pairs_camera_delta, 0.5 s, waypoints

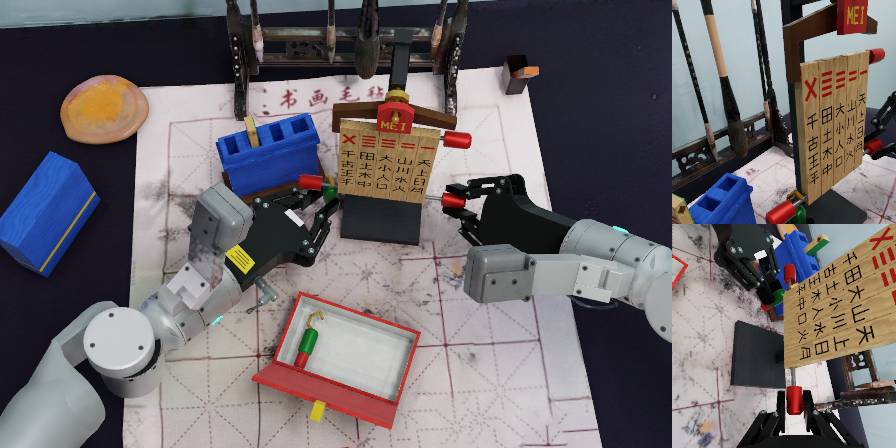R 125 -24 791, -66 -33 68, 10 -93 -35, 15. L -14 -25 822, 70 -56 45, 70 65 -28, 15. Camera 808, 0 -41 -91

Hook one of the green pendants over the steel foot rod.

R: position x=+0 y=-1 z=+0 rotation rx=+0.1 ry=-0.1 rz=+0.1 grip=-15 | L: position x=+0 y=+6 z=+2 rotation rx=-0.3 ry=-0.1 rz=+0.1 grip=-15
